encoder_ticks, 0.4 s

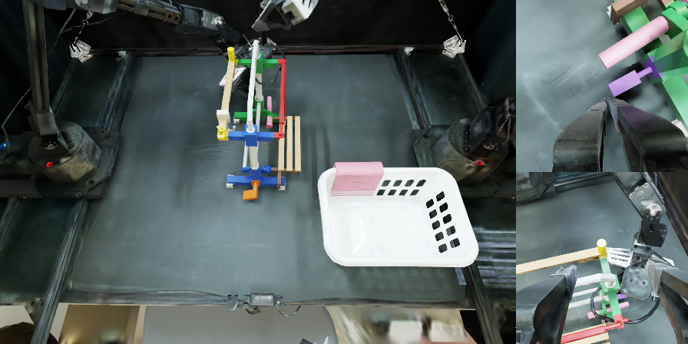R joints -20 -7 9 6 36 -8, 146 1 316, 20 77 -61, 97 -24 0, 59. L joints 37 29 7 -41 46 92, 213 19 25, -24 -47 -85, -87 49 -2, 0. Camera -399 -5 674, 50 2 -87, 1 -100 -2
1824,1963,2145,2119,2453,1960,59,2469,2379,2125,1587,2569,3093,0

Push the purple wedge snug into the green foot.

1826,1901,2287,2099,2360,1976,0,2496,2395,2073,1605,2611,3085,0
